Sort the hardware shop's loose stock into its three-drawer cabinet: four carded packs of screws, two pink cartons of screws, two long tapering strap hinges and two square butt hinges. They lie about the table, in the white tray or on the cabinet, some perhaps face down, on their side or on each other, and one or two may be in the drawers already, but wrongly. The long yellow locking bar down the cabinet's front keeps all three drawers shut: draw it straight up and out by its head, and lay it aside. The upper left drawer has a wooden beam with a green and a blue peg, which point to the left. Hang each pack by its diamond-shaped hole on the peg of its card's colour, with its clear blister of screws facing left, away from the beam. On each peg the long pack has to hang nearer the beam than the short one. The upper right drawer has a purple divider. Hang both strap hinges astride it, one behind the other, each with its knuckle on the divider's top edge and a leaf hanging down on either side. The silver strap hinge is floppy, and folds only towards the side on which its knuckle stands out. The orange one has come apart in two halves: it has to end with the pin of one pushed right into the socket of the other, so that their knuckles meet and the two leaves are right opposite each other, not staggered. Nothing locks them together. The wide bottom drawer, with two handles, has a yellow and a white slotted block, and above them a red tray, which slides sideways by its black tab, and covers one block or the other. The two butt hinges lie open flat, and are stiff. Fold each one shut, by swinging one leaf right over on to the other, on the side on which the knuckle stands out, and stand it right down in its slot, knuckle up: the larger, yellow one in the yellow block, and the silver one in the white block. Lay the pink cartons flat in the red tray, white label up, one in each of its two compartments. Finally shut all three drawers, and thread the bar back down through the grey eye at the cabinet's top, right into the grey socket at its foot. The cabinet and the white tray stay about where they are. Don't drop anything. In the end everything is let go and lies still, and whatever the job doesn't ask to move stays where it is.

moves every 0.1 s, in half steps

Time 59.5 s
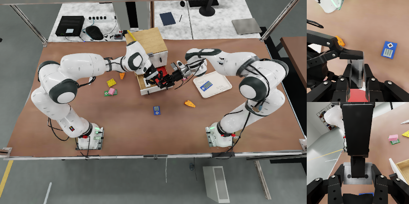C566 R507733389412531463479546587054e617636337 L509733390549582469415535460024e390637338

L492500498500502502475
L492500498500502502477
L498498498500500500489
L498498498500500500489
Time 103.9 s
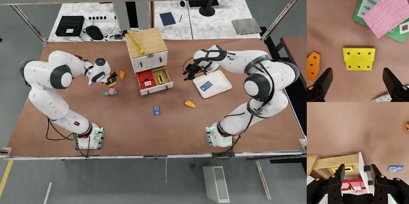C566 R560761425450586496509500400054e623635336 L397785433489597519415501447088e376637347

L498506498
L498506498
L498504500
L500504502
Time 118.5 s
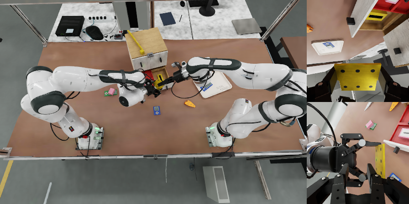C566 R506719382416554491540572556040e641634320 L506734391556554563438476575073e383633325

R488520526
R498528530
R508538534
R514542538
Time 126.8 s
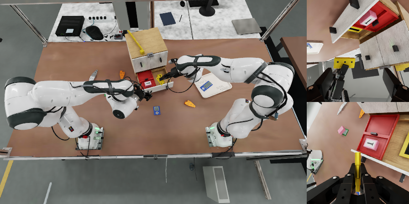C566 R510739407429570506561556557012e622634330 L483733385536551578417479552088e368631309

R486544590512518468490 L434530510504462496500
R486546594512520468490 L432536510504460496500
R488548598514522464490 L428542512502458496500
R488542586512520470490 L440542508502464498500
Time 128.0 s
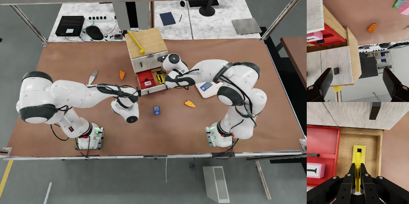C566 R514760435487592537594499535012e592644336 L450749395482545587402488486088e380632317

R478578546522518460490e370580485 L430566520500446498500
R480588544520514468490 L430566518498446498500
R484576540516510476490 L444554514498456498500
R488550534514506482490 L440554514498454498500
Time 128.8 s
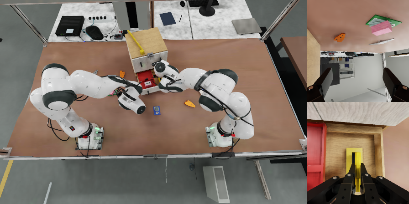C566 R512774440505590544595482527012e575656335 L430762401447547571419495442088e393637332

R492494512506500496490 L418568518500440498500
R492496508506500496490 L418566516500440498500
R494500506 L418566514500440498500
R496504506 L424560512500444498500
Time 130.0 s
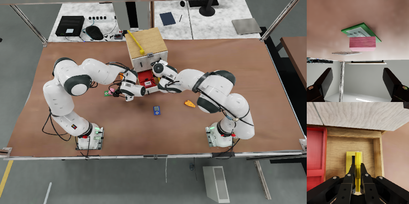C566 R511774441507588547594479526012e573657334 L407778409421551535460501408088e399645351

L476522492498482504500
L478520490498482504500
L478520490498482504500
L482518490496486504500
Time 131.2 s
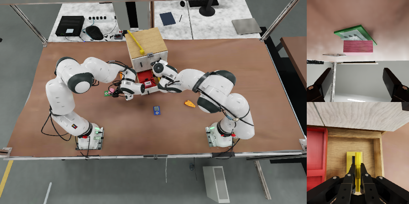C566 R511773441506588547594479526012e573657334 L403781408418551526470500405088e400648354

R502504498
R502504498
R502504498 L502496500
R502504498 L502496498
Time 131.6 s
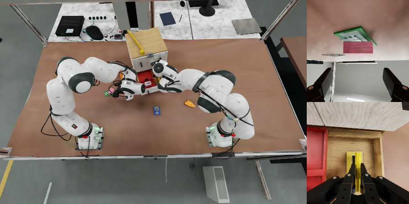C566 R511773441506588547594479526012e573657334 L403781408417550526470500405088e400648355

hold
hold
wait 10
R500506500
R502510500
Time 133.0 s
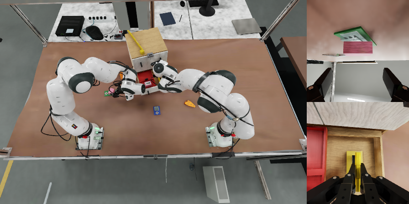C566 R511774441506588546594480526012e574657334 L403781408418550526470500405088e400648355

R502516500
R502518500498500498490
R500520502
R500522502
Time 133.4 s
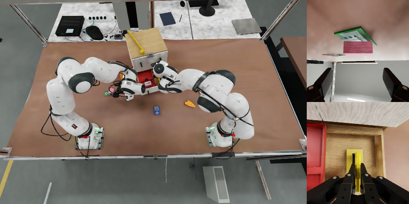C566 R511776440506589545594480526012e574657334 L403781408418550526470500405088e400648355

R500518504
R498514506
R498512508
R498510508
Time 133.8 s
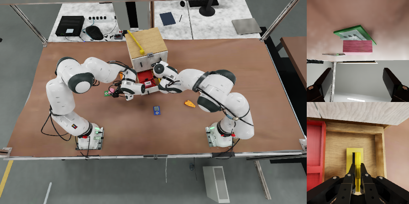C566 R512776440506589545594480526012e573657335 L403781408418550526470500405088e400648354

R498510508
R498510508
R498516508
R496520508
R496522508
R494522508
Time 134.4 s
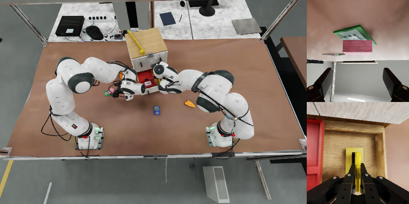C566 R512778440507589545594479527012e573658335 L403781408418550526470500405088e400648354

R494516506
R494510506
R492508500
R490508494
R488508490
R486508484
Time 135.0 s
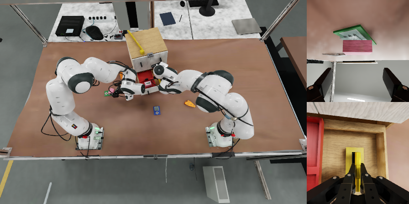C566 R512779440507589546594479527012e572659335 L403781408417550526470500405088e400648354

R486508478
R486508474
R490510476
R494510478
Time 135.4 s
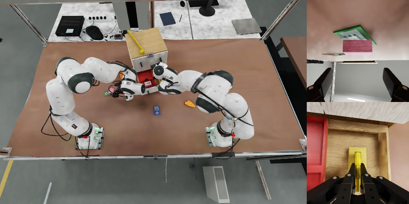C566 R510779439506589546594480528012e572659334 L403781408418550526470500405088e400648354

R496510480
R498512480498506500490
R500514482496506502490
R502518484494506506490
R504520486492504510490
R506522488490502512490
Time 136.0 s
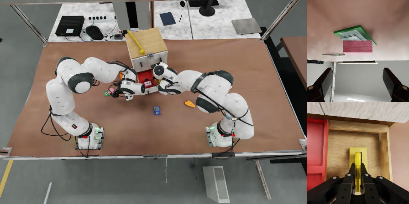C566 R510779439504589545595482527012e572659335 L403781408418550526470500405088e400648354

R508526488488500512490
R508526484484500512490
R508520484484500512490
R506514484484498510490
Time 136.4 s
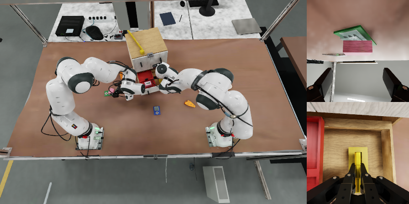C566 R511783440500591541596488527012e573659339 L403781408418550526470500405088e400648354

R508514484482498510490
R508514484482498510490
R508514484482498510490
R508516484484498510490
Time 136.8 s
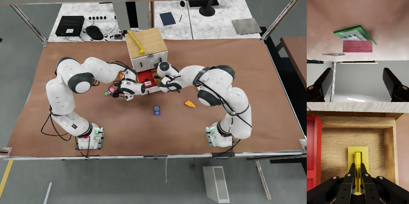C566 R511784440495593536596495527012e576658343 L403781408418550526470500405088e400648354

R508510484486498508490
R508508482490498504490
R508508482492498502490
R508508482494498500490
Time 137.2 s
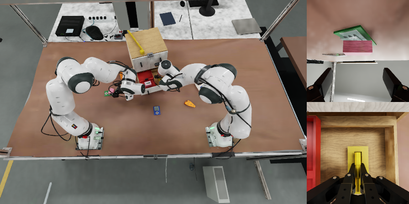C566 R511784441493594533596498527012e577657345 L403781408418550526470500405088e400648354

R508508482
R508508482
R508508482
R506508484
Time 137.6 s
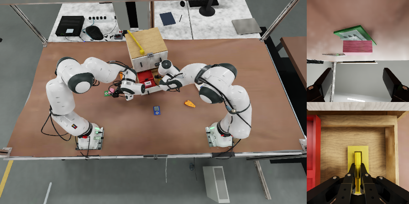C566 R512785440492594532596499528012e578657346 L403781408418550526470500405088e400648354

R506508484
R506508484
R506508484
R502502492498500500490 L490524504
R500498500 L480546506498502502500
L476560508
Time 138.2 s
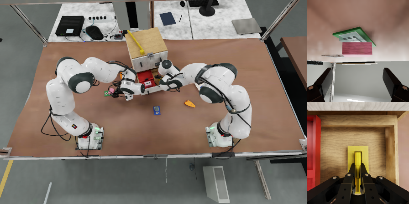C566 R512785440492594532596499528012e578657346 L402783408418551525471500404088e400648355

L474566510
R500498498500500500517 L480558514
R500498500500500500517 L486548518504504502500
R500498498500500500517 L494532522506506502500
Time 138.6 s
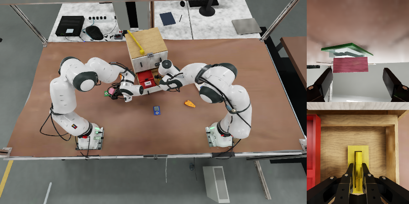C566 R511785440491594532596499528024e578657346 L398790406417551523472497404088e402651359

R500496500500500500510 L500520524506506502500
R500466502502500498500 L504512524506506500500
R502436502 L506510524506506500500
R502408502504498498500 L506508524506506500500
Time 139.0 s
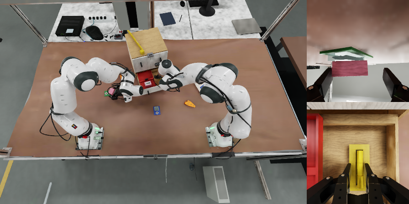C566 R511782439491595531596499528029e579656345 L398791407417551523472497404088e402652359

R506388494510488496540 L504508524506506502477
R512382486516478492540 L504508520506504502477
R520394472520470490540 L502510512504502502460
R524406460524464488529 L500508506502500500460
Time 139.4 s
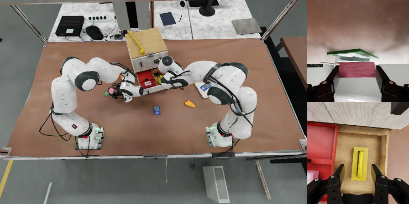C566 R511767437490593536592495539062e586649340 L399792409418550526469500405061e403653360

R526418454526460488516 L498504502500500500460
R524422454528458490500 L500500500500500500460
R520430458526462492500 L502470500498500498460
R516436462524466494500 L504440498498500498460
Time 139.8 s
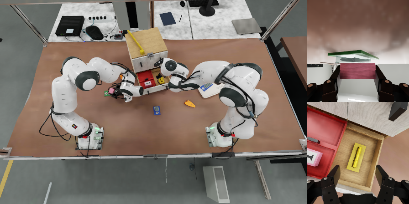C566 R514758430488589545580482557072e596642334 L399792409418550526470500405057e402653360

R512440468520470496500 L506414498498500496490
R510434466522468498500 L528392494494496486490
R510426464524464496500 L546380484490492474490
R510420458526462496500 L566382472486486462490
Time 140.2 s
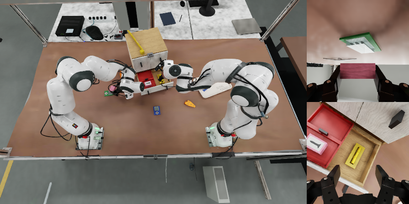C566 R515750424484584552567470569072e607638333 L404783411420555524472502404057e398648356

R512418454526460496500 L578390468484484454490
R516416452526460496500 L586400468482484448490
R518416454526460494500 L588410468480484448490
R520416454526460494500 L592416468480484446490
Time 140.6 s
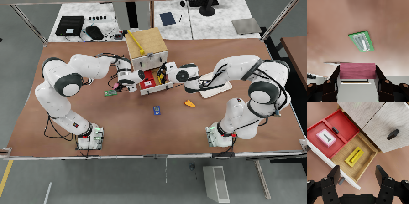C566 R516741417475578557548459577072e623635334 L417770409434574514481501402057e390640346

R518414454526458494500 L594420468480484446490
R518414456528456492500e620504495 L598422468482484446490
R520414460530456492500e618510491 L598420468482484446490
R524414464532456490500 L600420468482486444490
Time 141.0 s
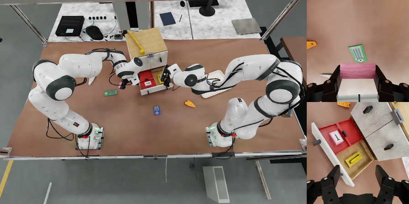C566 R517731408465572559527447581072e638635334 L430762407454589502491497400057e385636339

R524416464532456490500 L602418470484486444490
R524418464530456490500 L602416470484486444490
R524416464530456492500 L604414472486486444490
R526416464532458492500 L604414472486486442490
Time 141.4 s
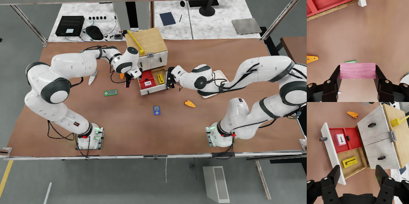C566 R519721401455567559504436577072e652638333 L445753405478597492500491400057e382634335

R526416462532458492500 L604412472486488442490
R526418462532458492500 L602412472486488442490
R524418462532458492500 L602410474488486442490
R524418462532458492500 L602408476488486442490
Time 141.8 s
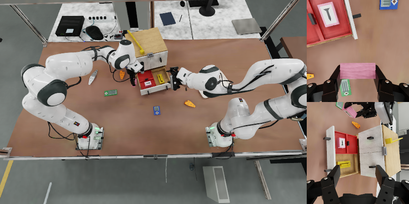C566 R521711393445562556483426565072e666643332 L460744402504599484506484402057e380633331

R524420462530458492500 L602406476488486442490
R522426464528460494500e584552496 L600408478490486444490
R518432464524462494500e574552502 L596408478490488444490
R514446474516472496500 L576422480494492456490
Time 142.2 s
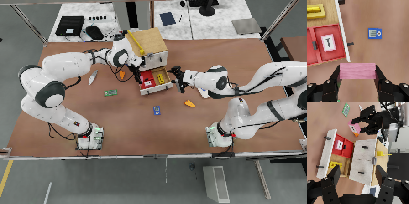C566 R523701387436557552466419549072e676649332 L473735401529593479509475404057e379633329

R502458482514476498500 L574422480494492456490
R490468490514476498500 L580418478494490454490
R484478494510480498500 L570424480496490458490
R464500512504486500500 L568424480496490458490
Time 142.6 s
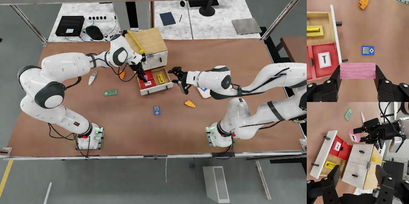C566 R523698385432556548459417538072e680652332 L483729400545586477511469405057e379633329

R446518530500492502500 L570422478496490458490
R434528544 L568422478496490458490
R440524546 L570420478496490456490
R448512542 L568420478496490456490
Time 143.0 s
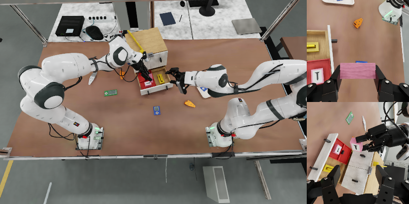C566 R520702386430556545457417537072e675649335 L493723399560576476510463408057e379632328

R458500534 L564422480498490458490
R468490528 L544436484500492468490
R476488526502504504500 L536442486502492472490
R480486524502504506500 L532446486502492474490
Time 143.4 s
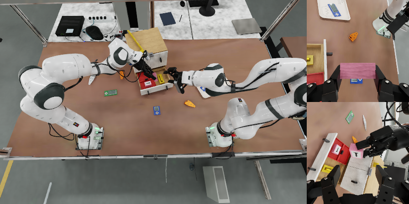C566 R517703388431556545457417536072e671647335 L500718398570568477510459409057e379632328

R482490520 L532448486502494474490
R484496514 L528450486502494476490
R490502508 L524454486502494478490
R494502502 L522456488502494480490
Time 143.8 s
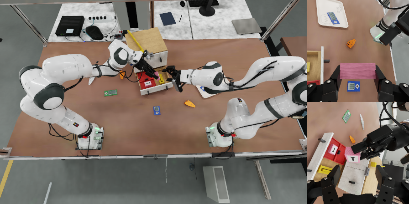C566 R515702390430555546459416536072e668645336 L503715397575562478509457410057e379632328

L522458488502494480490
R504500498 L522460488502496482490
R506498498 L520462488504496482490
R506498498 L516464490504496484490
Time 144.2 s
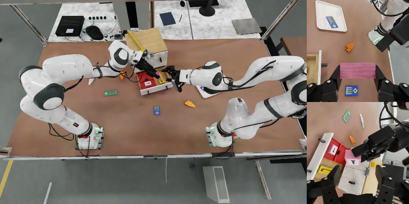C566 R514702390430555547459417537072e667644336 L506713397578559478509456411057e379632328

R506498498 L512468490504496486490
R506498498 L510470492504498488490
R506498498 L508472492504498488490
R506498498 L508472492504498488490
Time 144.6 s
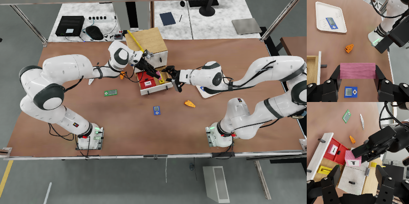C566 R514702390430555547459417537072e667644336 L506712397579558478508455411057e379632328

R506498498 L508472492504498488490
R506498498 L504474492504498490490
R506498498 L500480492504498494490
R506498498 L494484494
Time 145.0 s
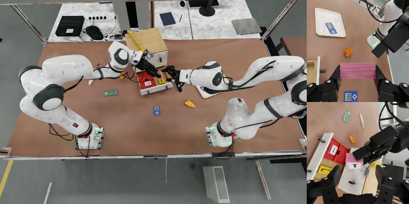C566 R514702390430555547459416537072e667645336 L508710396581555480507457410057e379632327

R506498498 L492490494
R506500498 L492496496
R504504498 L496500498
R504504498
